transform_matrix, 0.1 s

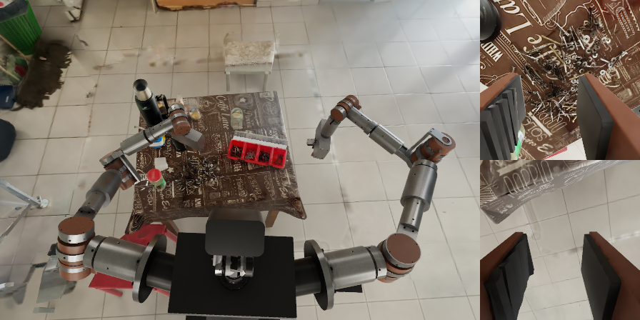R 524 -337 182, 2 5 -100, 99 -17 1, 30. L 516 214 186, 4 -6 -100, -44 -90 4, 30. Camera -128 -4 1332, 46 0 -89, 3 -100 2
right matrix: 0.167 0.986 0.015 0.524 0.985 -0.168 0.050 -0.337 0.052 0.007 -0.999 0.182; gripper: 0.030
left matrix: 0.896 -0.443 0.043 0.516 -0.440 -0.896 -0.062 0.214 0.066 0.036 -0.997 0.186; gripper: 0.030

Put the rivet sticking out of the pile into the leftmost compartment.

right matrix: 0.169 0.986 0.015 0.524 0.984 -0.169 0.050 -0.337 0.052 0.006 -0.999 0.183
left matrix: 0.863 -0.504 0.031 0.504 -0.503 -0.863 -0.036 0.251 0.045 0.015 -0.999 0.201; gripper: 0.031
